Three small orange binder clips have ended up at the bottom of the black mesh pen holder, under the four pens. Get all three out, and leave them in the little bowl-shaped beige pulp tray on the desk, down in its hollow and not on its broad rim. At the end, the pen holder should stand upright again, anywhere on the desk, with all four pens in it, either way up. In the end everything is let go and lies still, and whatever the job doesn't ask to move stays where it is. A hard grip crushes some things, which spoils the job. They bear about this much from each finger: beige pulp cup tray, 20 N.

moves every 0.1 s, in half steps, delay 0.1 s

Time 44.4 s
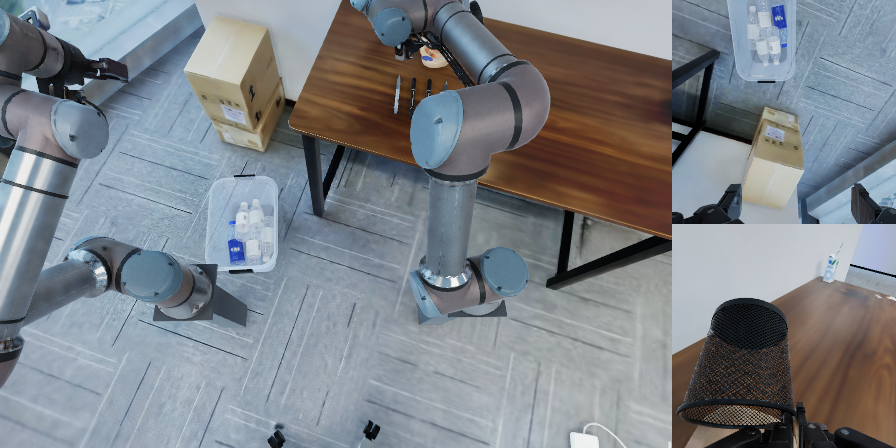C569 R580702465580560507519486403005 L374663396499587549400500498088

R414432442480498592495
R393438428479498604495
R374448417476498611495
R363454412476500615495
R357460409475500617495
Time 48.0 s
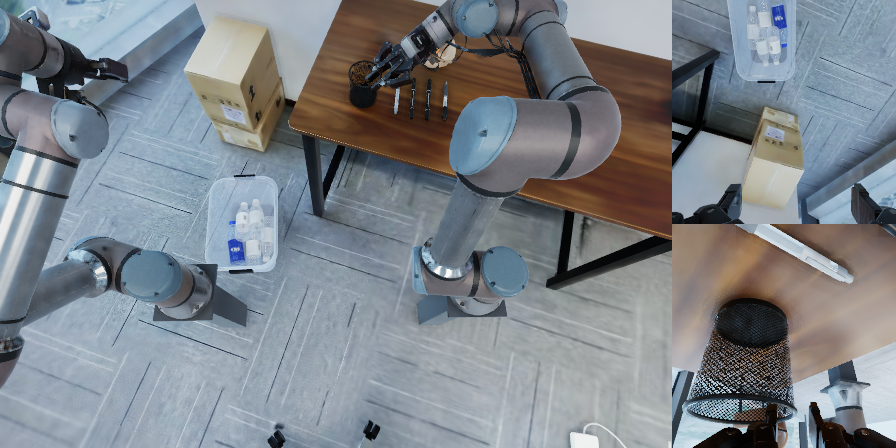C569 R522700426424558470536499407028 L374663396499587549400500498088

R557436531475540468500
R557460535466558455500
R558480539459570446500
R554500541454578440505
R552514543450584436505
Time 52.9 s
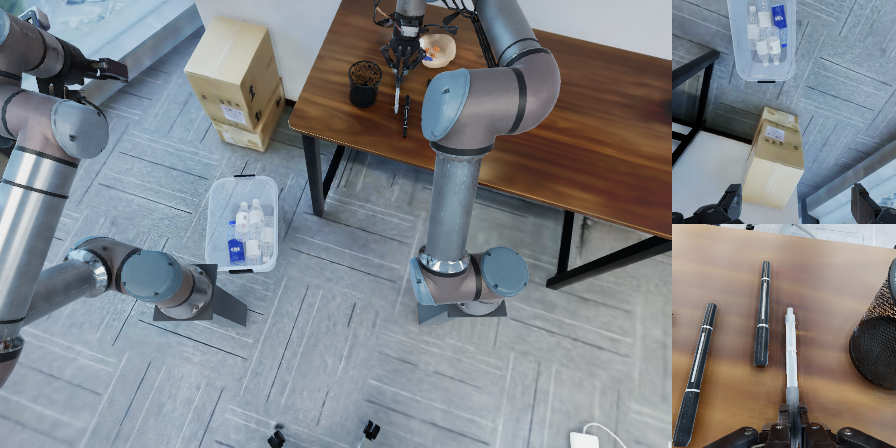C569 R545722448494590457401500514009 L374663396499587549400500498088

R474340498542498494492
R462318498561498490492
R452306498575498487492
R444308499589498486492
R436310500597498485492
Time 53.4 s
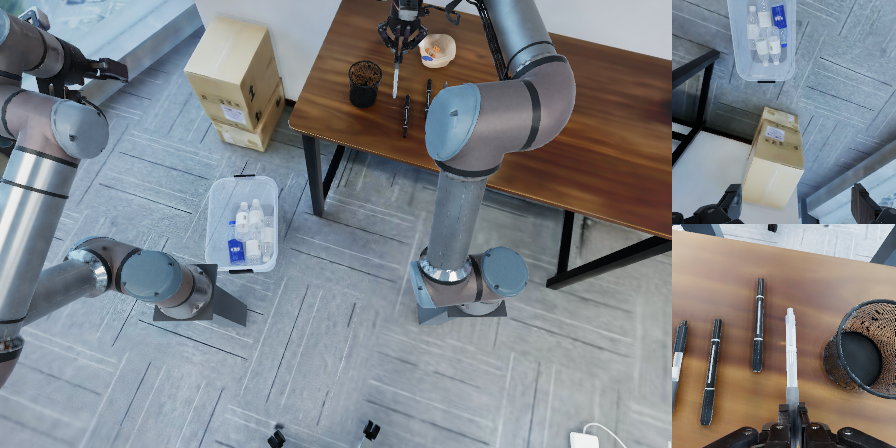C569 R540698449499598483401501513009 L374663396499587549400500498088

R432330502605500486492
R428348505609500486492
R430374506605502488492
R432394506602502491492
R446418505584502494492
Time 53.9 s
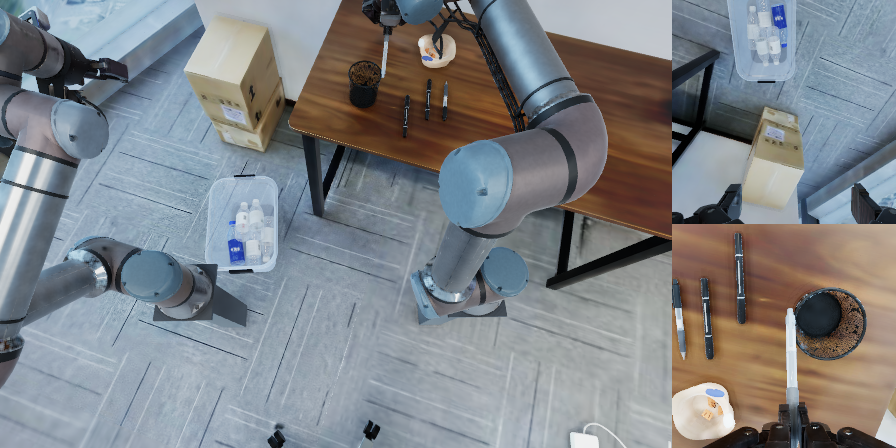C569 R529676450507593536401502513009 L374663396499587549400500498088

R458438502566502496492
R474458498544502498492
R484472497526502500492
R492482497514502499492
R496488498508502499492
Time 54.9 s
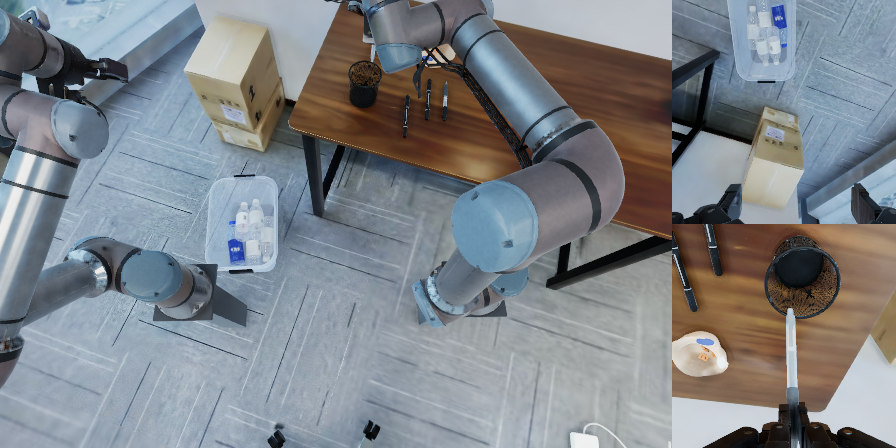C569 R524669451510579561401500515009 L374663396499587549400500498088

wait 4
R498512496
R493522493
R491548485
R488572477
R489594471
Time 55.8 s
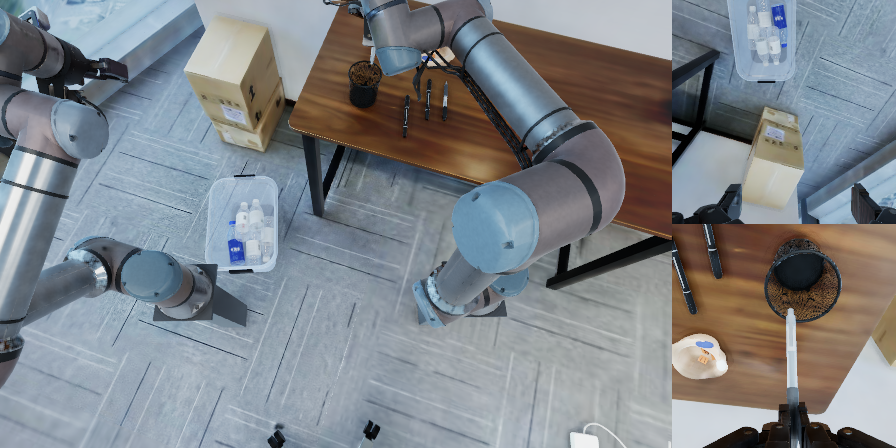C569 R524672449510579561401500515009 L374663396499587549400500498088

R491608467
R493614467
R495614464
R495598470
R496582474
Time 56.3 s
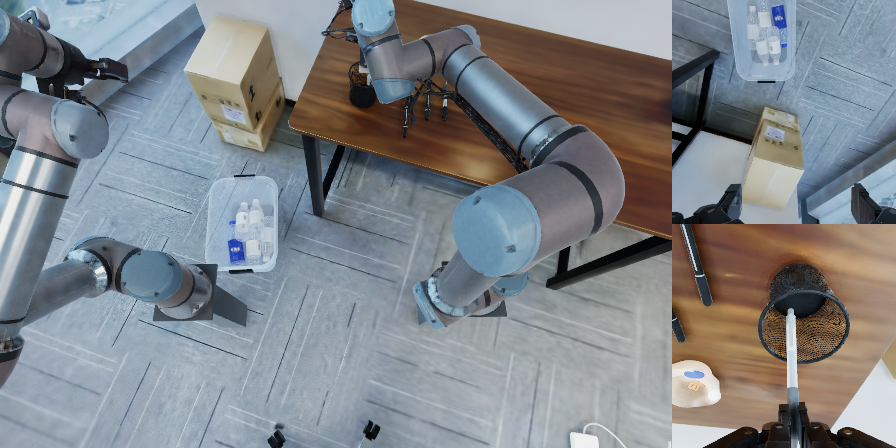C569 R523688445509579561401500515009 L374663396499587549400500498088

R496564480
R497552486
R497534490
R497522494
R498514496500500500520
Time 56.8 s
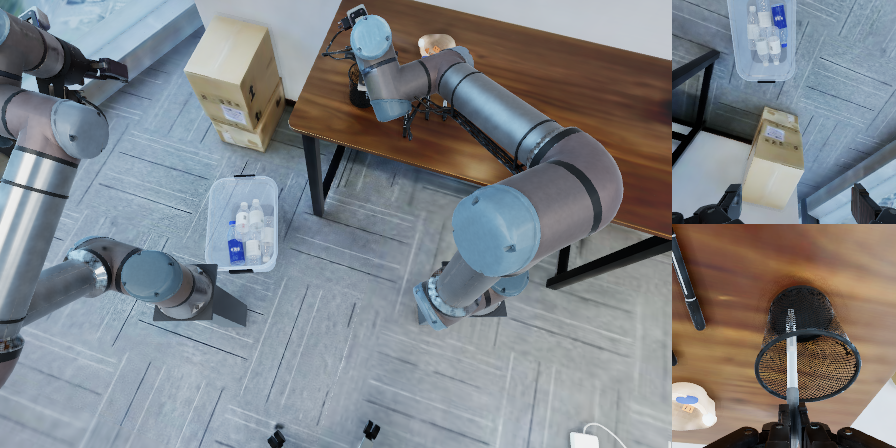C569 R522696442509579561401500515009 L374663396499587549400500498088

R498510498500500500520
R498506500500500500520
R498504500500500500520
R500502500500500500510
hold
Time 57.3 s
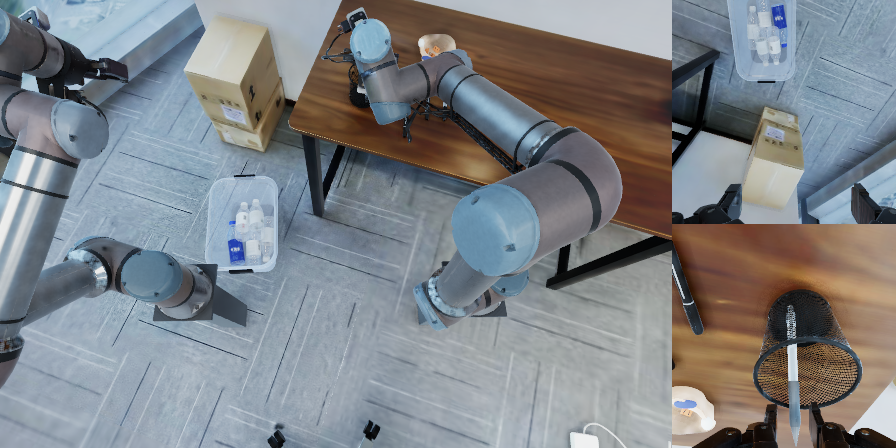C569 R522697442509579561401500515028 L374663396499587549400500498088

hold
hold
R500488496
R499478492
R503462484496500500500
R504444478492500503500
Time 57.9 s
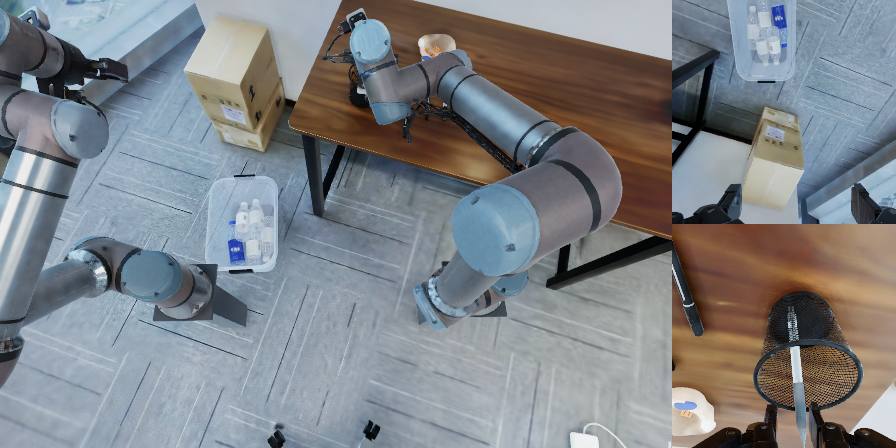C569 R522697441510579561401500515028 L374663396499587549400500498088

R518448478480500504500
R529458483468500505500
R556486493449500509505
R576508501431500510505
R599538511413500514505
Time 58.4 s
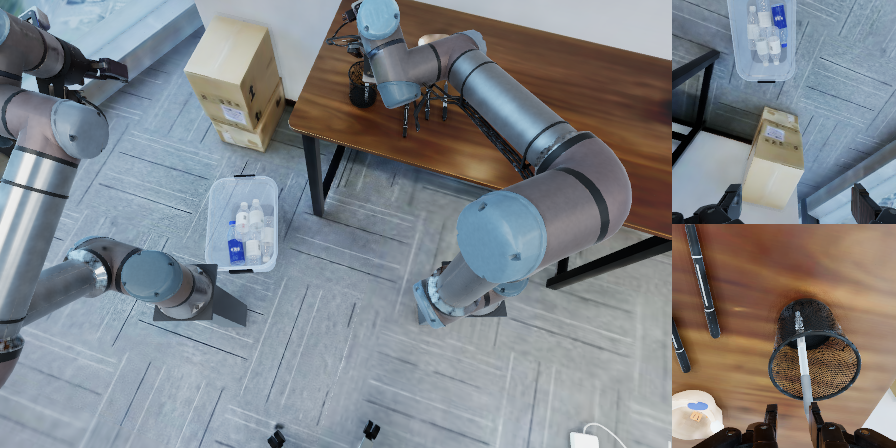C569 R527692439508588547401501515028 L374663396499587549400500498088

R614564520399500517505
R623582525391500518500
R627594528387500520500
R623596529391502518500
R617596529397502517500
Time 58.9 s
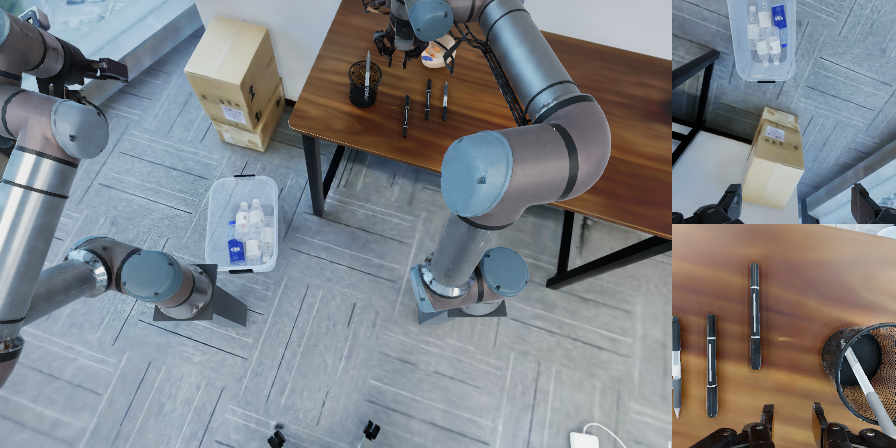C569 R544703443500600495401501514033 L374663396499587549400500498088

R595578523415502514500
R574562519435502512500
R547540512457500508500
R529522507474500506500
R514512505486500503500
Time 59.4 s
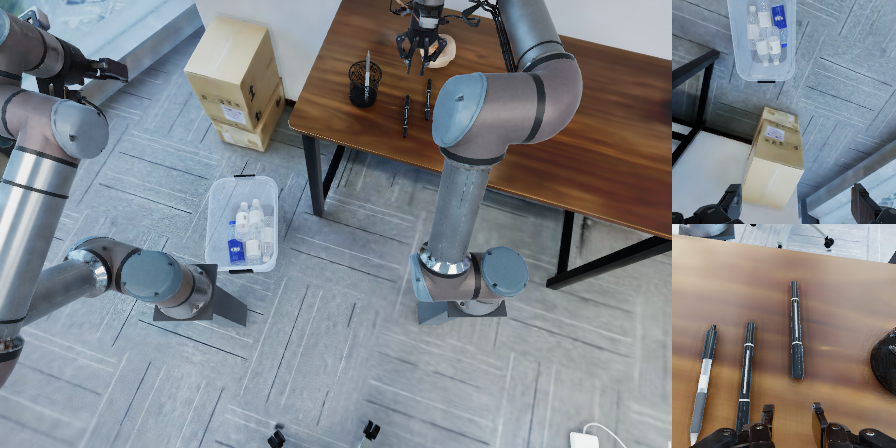C569 R556714446494591459401500515033 L374663396499587549400500498088

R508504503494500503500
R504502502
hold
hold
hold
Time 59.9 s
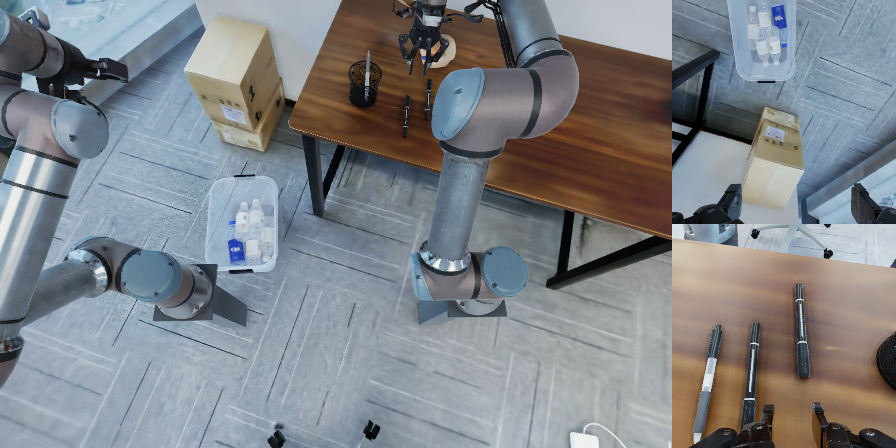C569 R557714446493590457401500514033 L374663396499587549400500498088

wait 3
R495498488
R490496479
R479498446
R466496419
R463508405
R461518401
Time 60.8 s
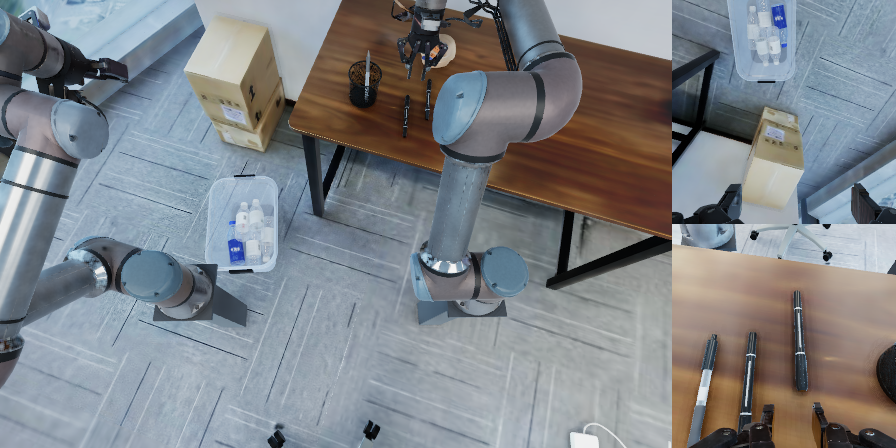C569 R554714440493590457401500515033 L374663396499587549400500498088

R469532421
R476540440
R486548461
R492552479
R495544488
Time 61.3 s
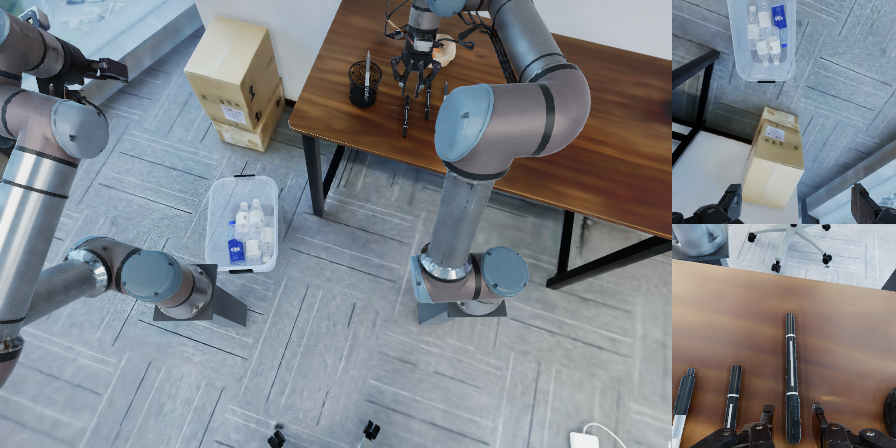C569 R551720430493590457401500515033 L374663396499587549400500498088

R497536494
R498524496
R498516496
R498510498500498500466
R498506498498498500466
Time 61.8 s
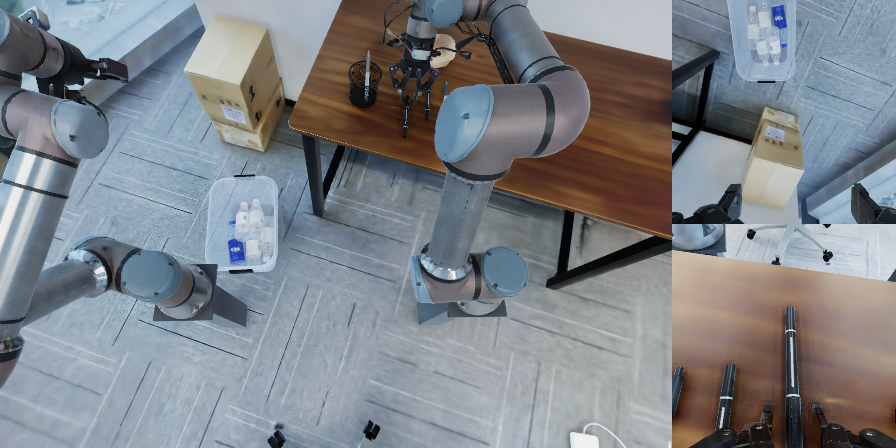C569 R550724430493590457401500515033 L374663396499587549400500498088

R500504498498498500466
hold
R500502498500500498481
R500500500500500498488
R500500500500500498488
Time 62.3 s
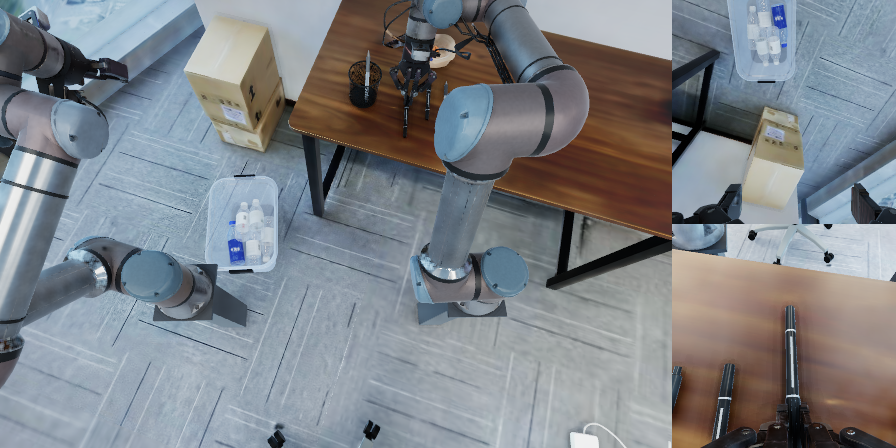C569 R550725429494590456401500514012 L374663396499587549400500498088

R500500500500500500488
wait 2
R500488500
R500478500
R494444505506500499490
R489414507512500499490
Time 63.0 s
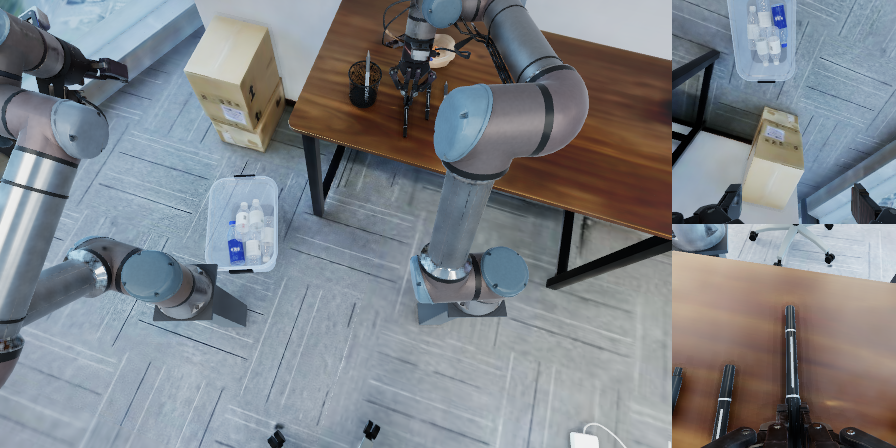C569 R550724429494590456401500514012 L374663396499587549400500498088

R472376519530500495490
R454348528545500492490
R435332540561500490490
R420322550575500489490
R409320557587500488490
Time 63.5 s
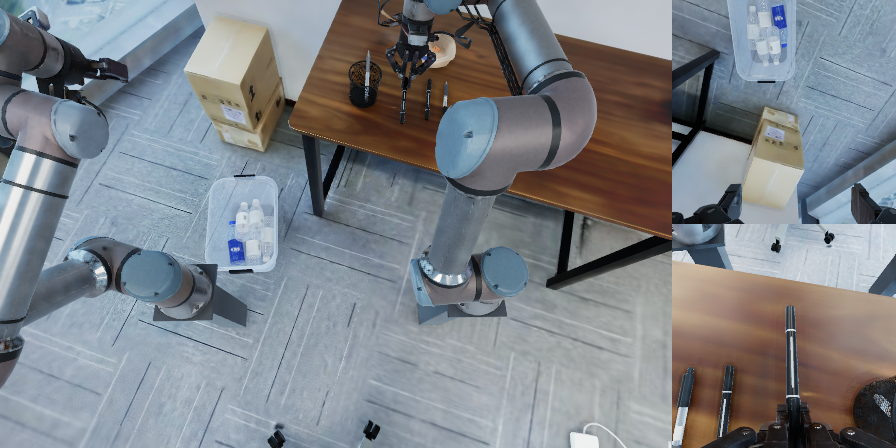C569 R544704433497597475401501513012 L374663396499587549400500498088

R399320561595500487490
R394330568603500486490
R390342570607502486490
R394364568605502488490
R398384566603502488490
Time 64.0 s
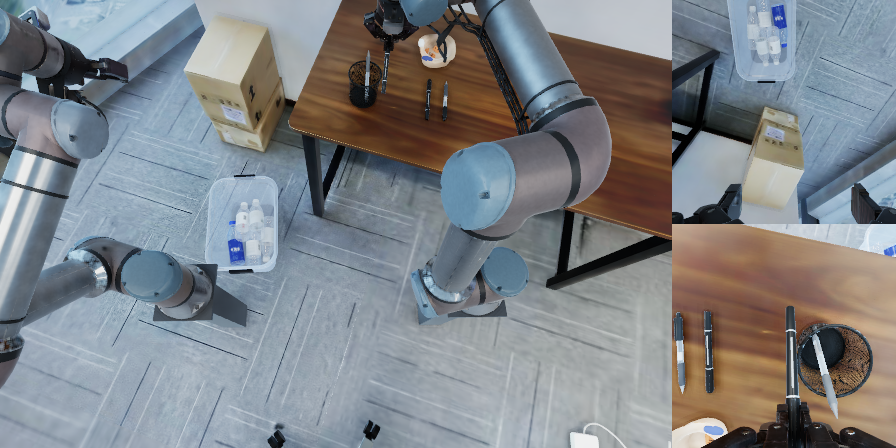C569 R529680444505597525401502513012 L374663396499587549400500498088

R418412552584502492490
R435434538568502494490
R460458524544502496490
R477474512526502498490
R488484505514500501490
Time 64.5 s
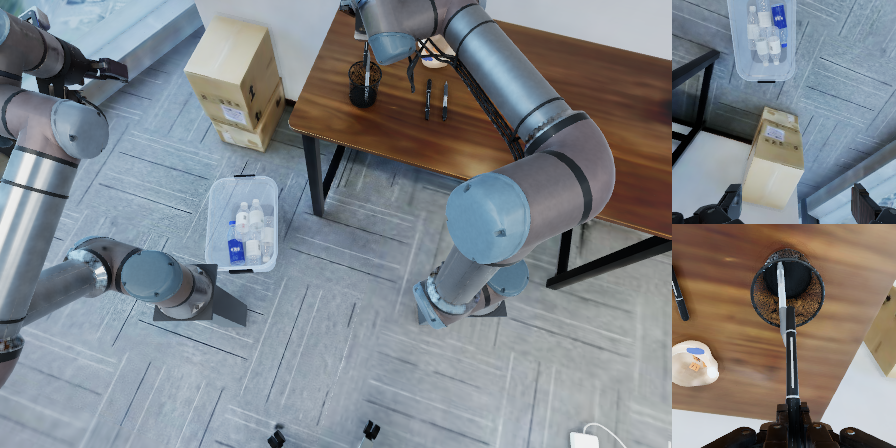C569 R518670451509581558401501514012 L374663396499587549400500498088

R494490501508500501490
R498494500
R500494498
R500496498
hold
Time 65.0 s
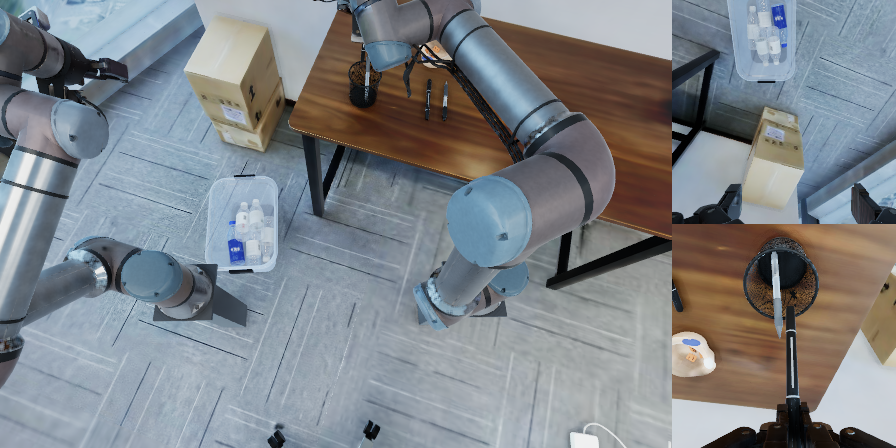C569 R518669451509579561401500514012 L374663396499587549400500498088

hold
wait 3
R500512498
R499522494
R499550486
R496572480
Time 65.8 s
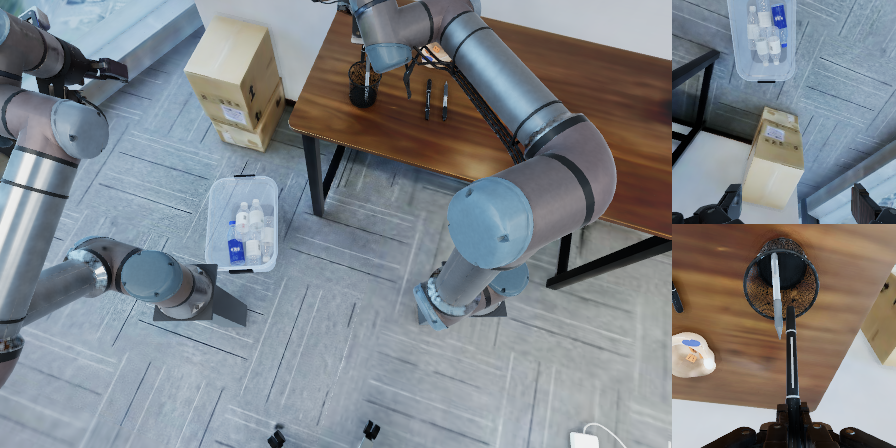C569 R518670451509579561401500514012 L374663396499587549400500498088

R495594472
R495608468
R495614466
R493614467
R495598470
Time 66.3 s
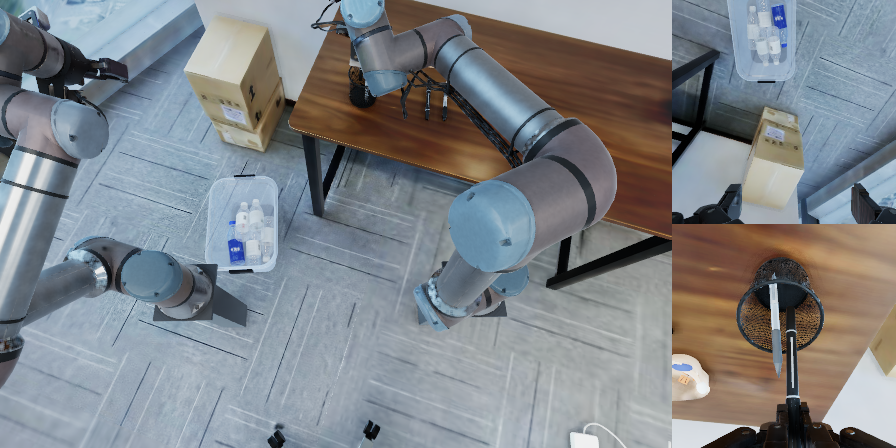C569 R517685446509579561401500514012 L374663396499587549400500498088

R496582476
R496566482
R497552486
R497536492
R498524496
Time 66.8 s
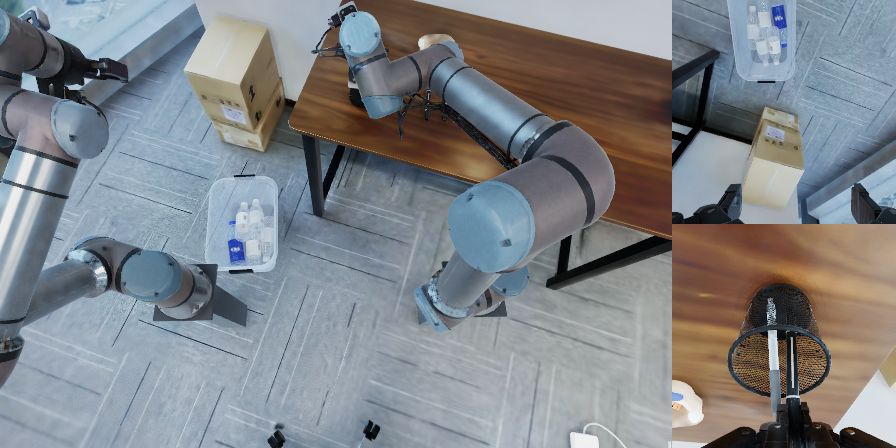C569 R516695443509579561401499514012 L374663396499587549400500498088

R500516498498500498516
R500510500498500498516
R500508500498500498516
R500506500498500500516
R500502500500500500508
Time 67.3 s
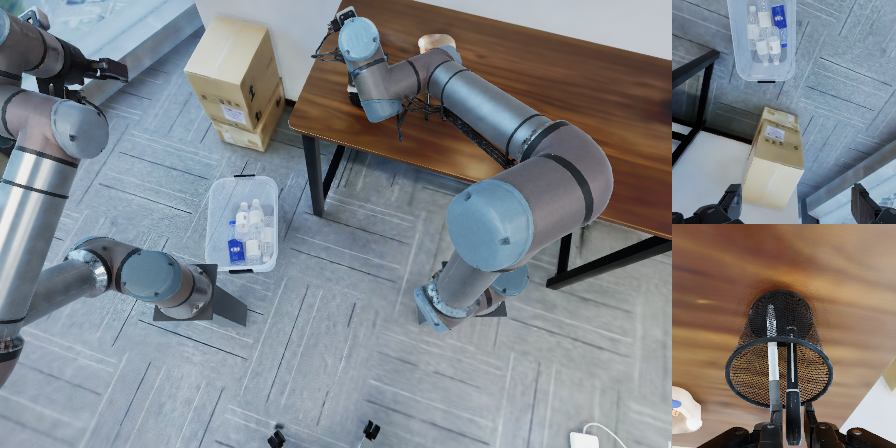C569 R516697443509579561401500514028 L374663396499587549400500498088

hold
hold
hold
R498486496
R497474490
R504458482496500500500
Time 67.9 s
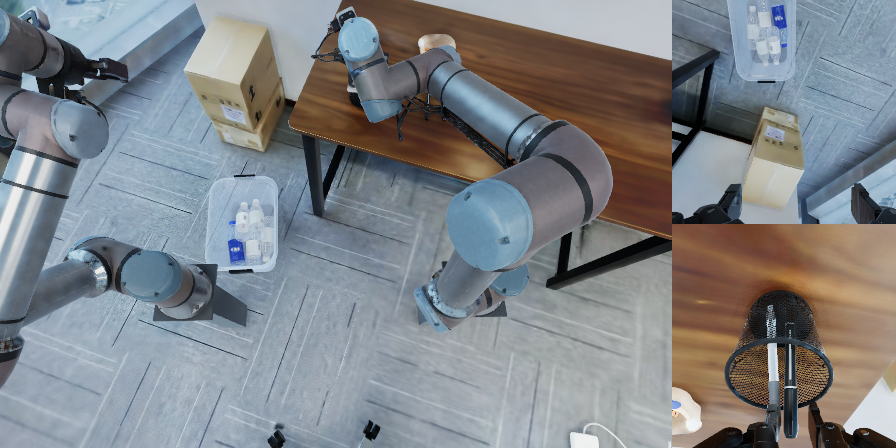C569 R516697443509579561401500514027 L374663396499587549400500498088

R510440475492500501500
R532446475478500504500
R552458477464500505500
R591490488443500509506
R622518495425500511506
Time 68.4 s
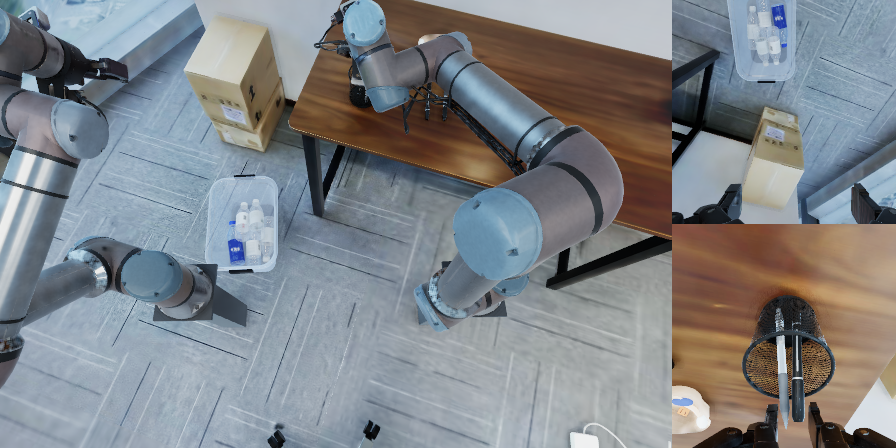C569 R520691440508585552401500514027 L374663396499587549400500498088

R651548504409500514506
R672570512397502517506
R684590517391502518500
R689598521387502518500
R679596520395502518500
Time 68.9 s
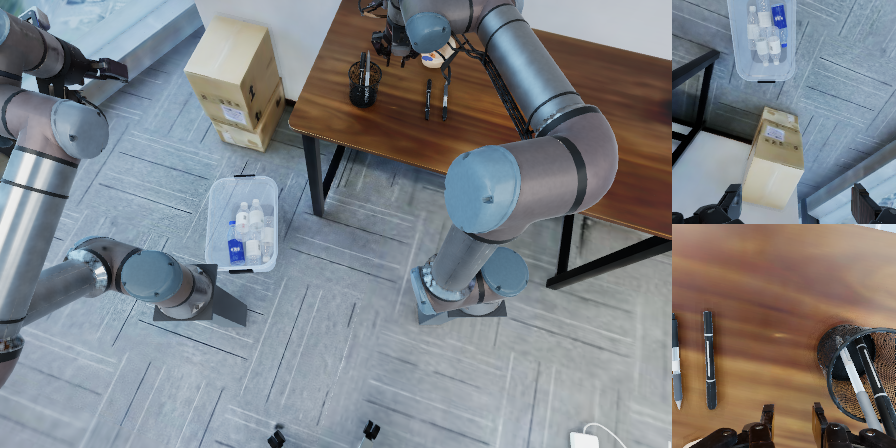C569 R544701442502600504401501514034 L374663396499587549400500498088

R669592521401502517500
R634572516421502515500
R604556513439500512500
R567536508461500508500
R541522504476500504500
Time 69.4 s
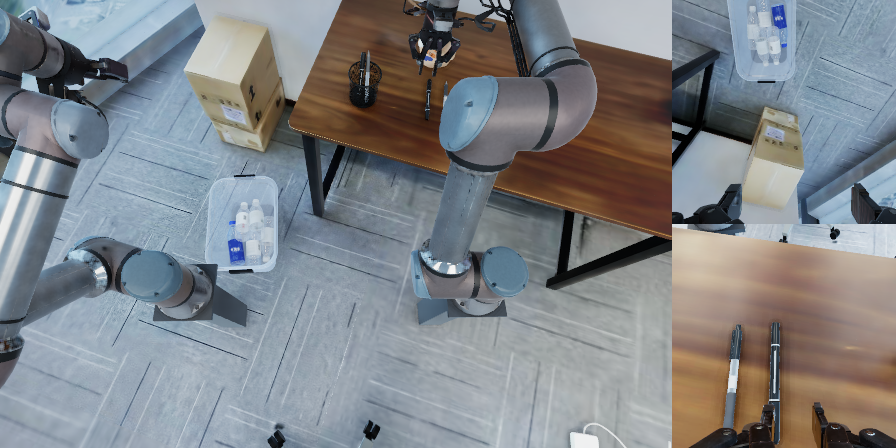C569 R565713444495592461401500515034 L374663396499587549400500498088

R522510502488500503500
R512504501494500501500
R506502501
hold
hold
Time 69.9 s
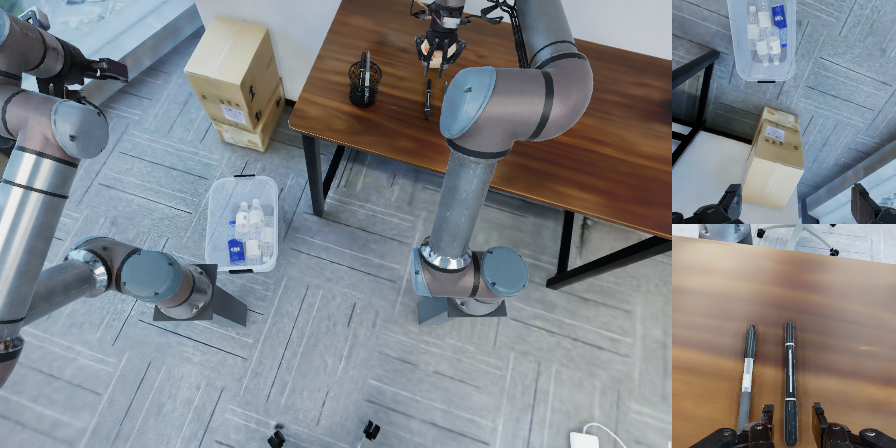C569 R568714445494590457401500515034 L374663396499587549400500498088

hold
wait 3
R498508498
R498516496
R496538496
R495554494
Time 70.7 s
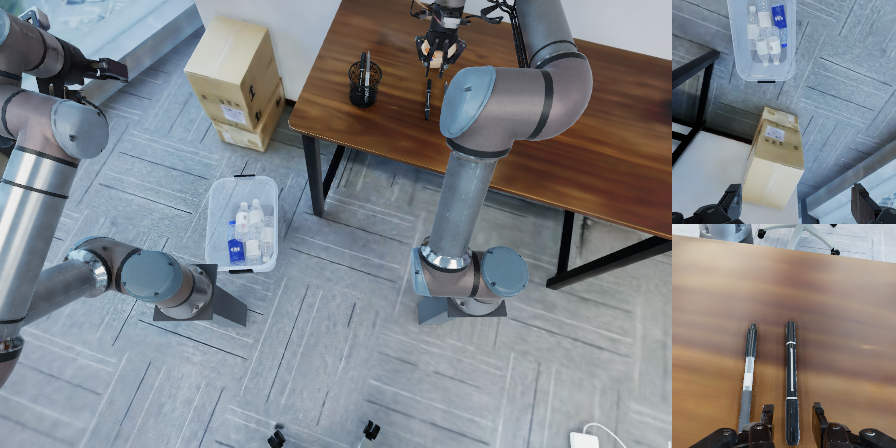C569 R568716445494590456401500515034 L374663396499587549400500498088

R496556496
R496554496
R496544496
R496534498
R498522498
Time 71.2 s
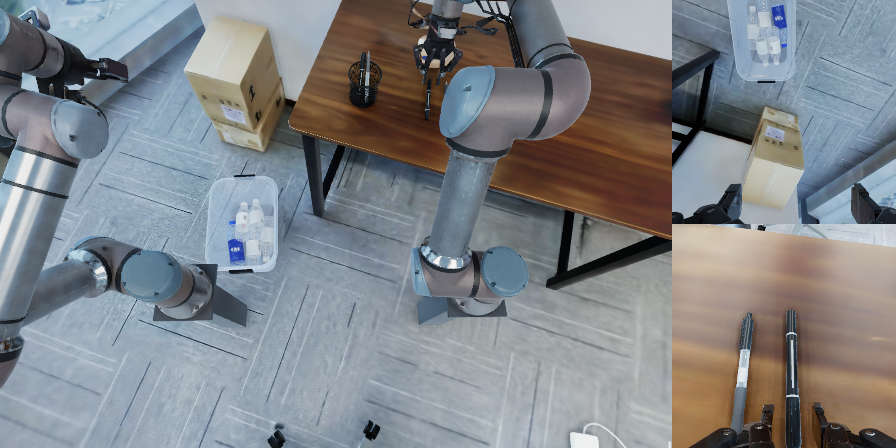C569 R568723444494590457401500515034 L374663396499587549400500498088

R498514498
R498508498500498500466
R498506498500498500466
R498504498500498500466
R498504498
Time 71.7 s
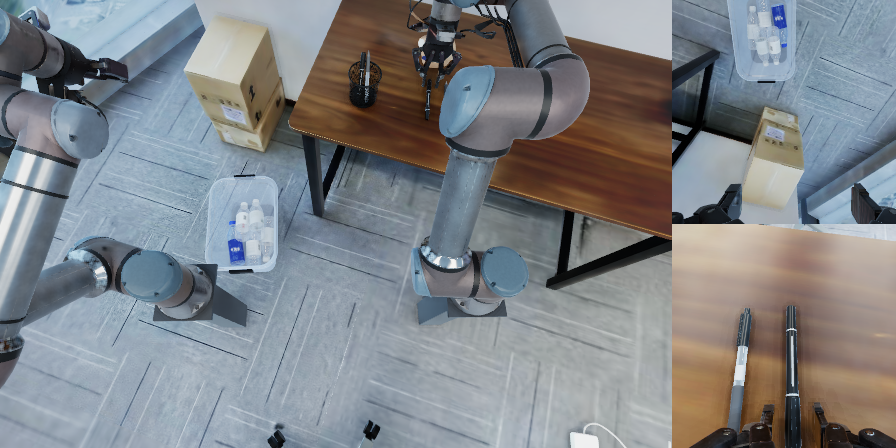C569 R568724444494590457401500514019 L374663396499587549400500498088

R498502498500500500481
R498502500500500500488
R500500500500500500488
R500500500500500500488
hold
R500488500
R500476500
R492444501504500500490
R486410501512500499490
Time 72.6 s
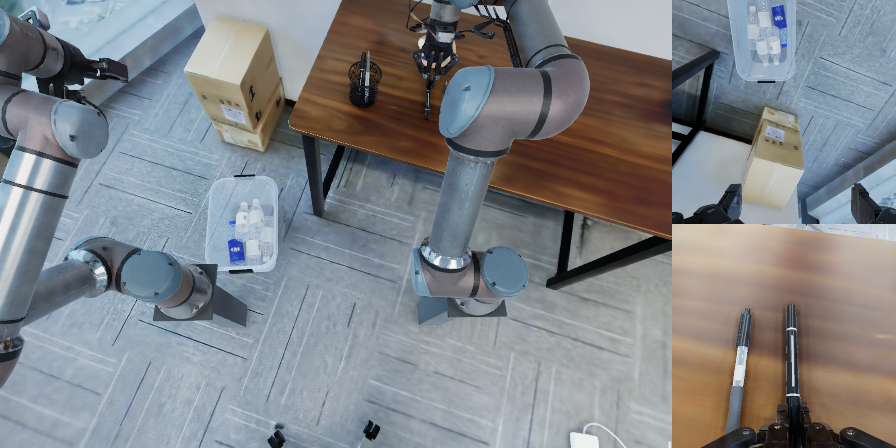C569 R568724444494590456401500513012 L374663396499587549400500498088

R462374503532500495490
R440346505550500493490
R416332508569500490490
R398326507583500488490
R384324507595500487490
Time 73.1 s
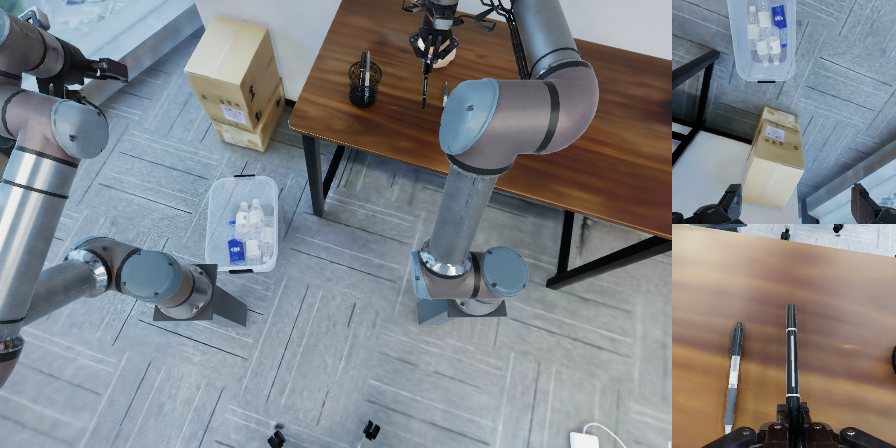C569 R560704445498597477401501513012 L374663396499587549400500498088

R374326508603500486490
R366332508607500486490
R362338509611500486490
R364356508609502488490
R368374508605502488490
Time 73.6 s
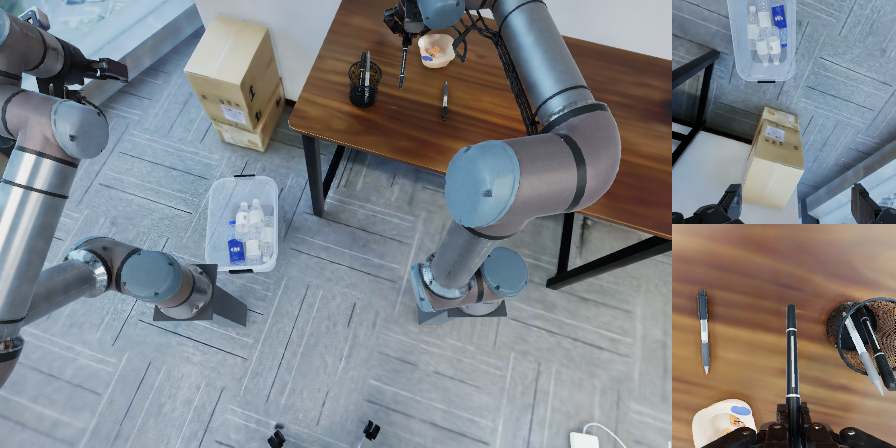C569 R540681447506595531401502513012 L374663396499587549400500498088

R394402506588502492490
R416426502568502496490
R446450499546502498490
R468468497528502499490
R484480497514502501490
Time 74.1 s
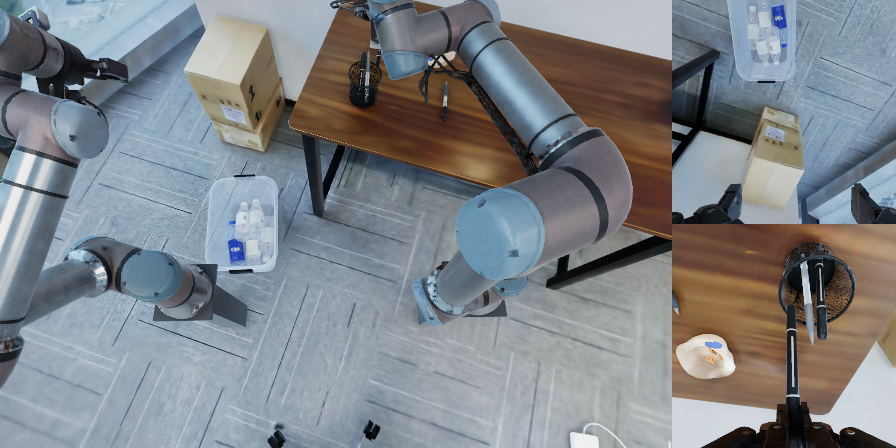C569 R526669448510576564401501514012 L374663396499587549400500498088

R494486499508502501490
R498490498
R500492500
R500494500
R500496500
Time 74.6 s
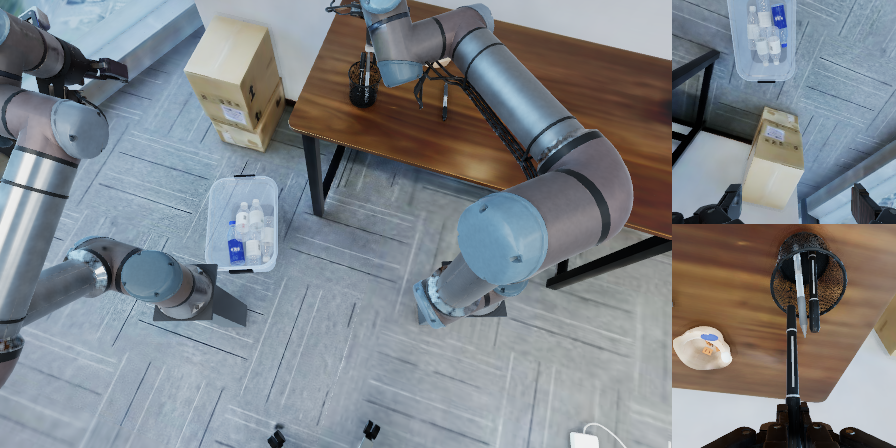C569 R525668448510574566401500515012 L374663396499587549400500498088

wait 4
R500510498
R500522496
R501550492
R501576486
R498596482
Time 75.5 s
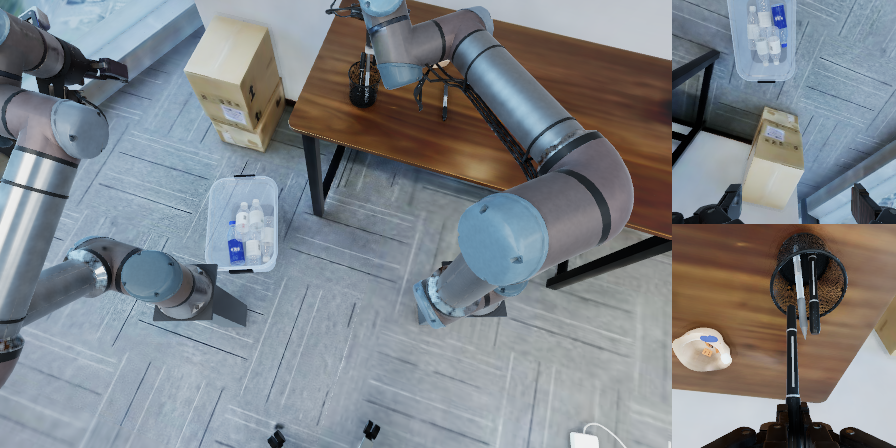C569 R526671448510574566401500515012 L374663396499587549400500498088

R498612478
R498618476
R500620476
R500604480
R501588484
